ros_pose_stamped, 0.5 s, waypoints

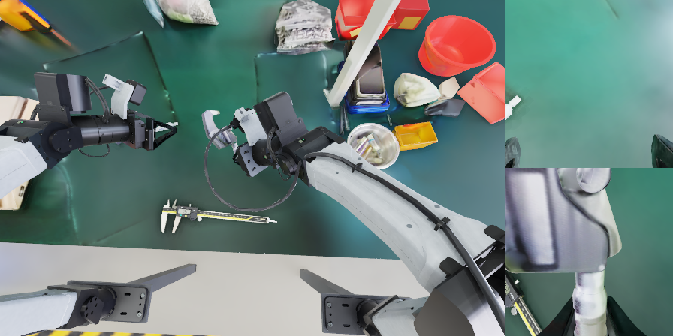R 345 1 105, 17 62 -77, 63 -67 -40, 18. L 408 196 138, 47 -55 -68, -46 -82 34, 85. Camera 147 -50 624, 31 3 -95, 4 -100 -2
right_pose: {position: {x: 0.3445, y: 0.0005, z: 0.1054}, orientation: {x: -0.894, y: -0.290, z: -0.189, w: 0.285}}
right_gripper: {position: 0.0185}
left_pose: {position: {x: 0.4084, y: 0.1956, z: 0.1380}, orientation: {x: 0.902, y: -0.170, z: 0.309, w: 0.249}}
left_gripper: {position: 0.0855}

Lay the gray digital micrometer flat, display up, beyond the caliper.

right_pose: {position: {x: 0.3646, y: 0.0065, z: 0.0927}, orientation: {x: -0.858, y: -0.467, z: -0.158, w: 0.145}}
right_gripper: {position: 0.0000}
left_pose: {position: {x: 0.4369, y: 0.2447, z: 0.1192}, orientation: {x: 0.910, y: -0.323, z: 0.240, w: 0.098}}
left_gripper: {position: 0.0862}
